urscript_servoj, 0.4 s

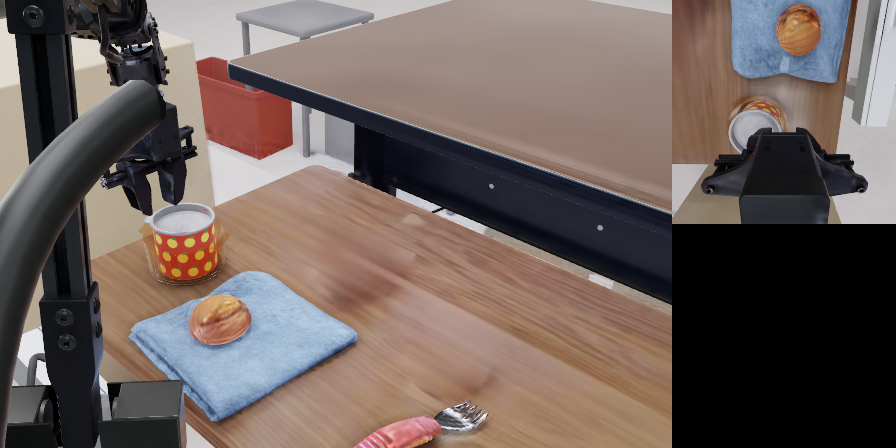R joints 48 10 13 -4 65 139, 218 233 104, 0 -2 -100, -100 3 0, 24. Camera -120 -294 418, 65 57 -50, 66 -75 0
servoj([0.8379, 0.1730, 0.2298, -0.0701, 1.1395, 2.4227])
rq_move(144)

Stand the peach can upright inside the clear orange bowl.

servoj([0.8530, 0.0863, 0.2322, -0.0742, 1.1943, 2.4150])
rq_move(142)
